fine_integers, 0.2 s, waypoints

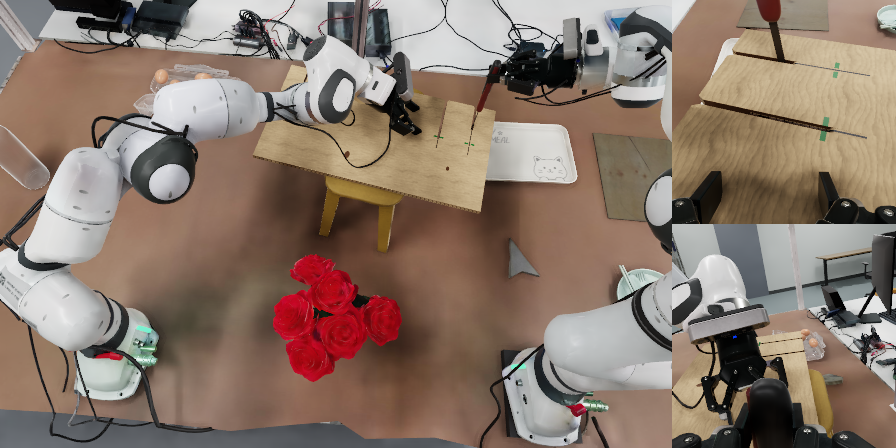R 607 -325 406, 14 94 -30, 97 -19 -13, 31. L 575 -172 257, 7 -74 -67, -100 -9 0, 71. Camera -206 -18 1196, 44 3 -90, 9 -100 2
60660,-32513,40563,-16211,-12155,-10544,3147,57505,-17154,25671,18139,-16619,8057,7092

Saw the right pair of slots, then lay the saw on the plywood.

60888,-32853,40468,-16133,-12344,-10392,0,57693,-17038,24281,18188,-16695,7918,7030
